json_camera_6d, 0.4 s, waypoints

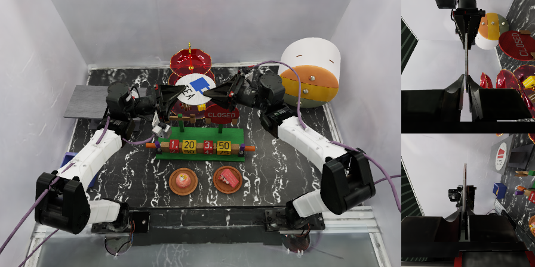R 23 -124 783, -91 -34 24, 3 53 85, 4. L -58 -130 789, 98 -18 9, 2 54 84, 4. Camera 940, -2 -51 -86
{"right": {"position": [0.023, -0.124, 0.783], "rotation": [0.414, -0.776, 0.475, 0.026, 0.532, 0.846], "gripper": 0.004}, "left": {"position": [-0.058, -0.130, 0.789], "rotation": [0.198, 0.823, -0.533, 0.019, 0.540, 0.841], "gripper": 0.004}}

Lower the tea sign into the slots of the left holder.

{"right": {"position": [0.023, -0.123, 0.785], "rotation": [0.421, -0.775, 0.471, 0.034, 0.533, 0.846], "gripper": 0.000}, "left": {"position": [-0.058, -0.132, 0.786], "rotation": [0.197, 0.834, -0.515, 0.025, 0.521, 0.853], "gripper": 0.000}}
